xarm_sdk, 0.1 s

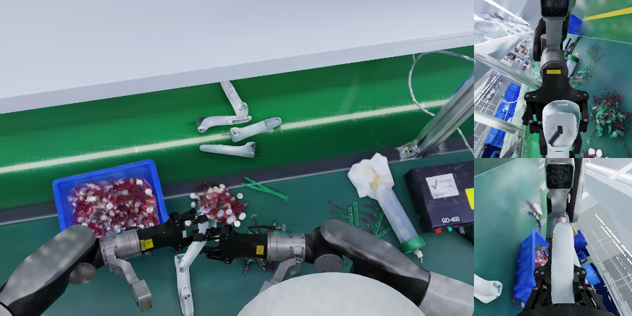R 305 105 170, 20 98 -3, 53 -9 84, 27. L 350 102 141, 15 -97 -20, -54 9 -83, 27. Camera 117 62 1073, 37 -6 -93, -16 -99 0
right.set_servo_cartesian([305.3, 105.4, 169.8, 91.9, -32.5, 167.3])
right.set_gripper_position(325)
left.set_servo_cartesian([350.0, 101.9, 141.1, -103.4, -30.9, -164.2])
left.set_gripper_position(325)

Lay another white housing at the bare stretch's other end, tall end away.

right.set_servo_cartesian([305.1, 105.5, 169.7, 91.8, -32.5, 167.4])
right.set_gripper_position(623)
left.set_servo_cartesian([349.6, 101.9, 141.3, -103.4, -30.9, -164.4])
left.set_gripper_position(0)
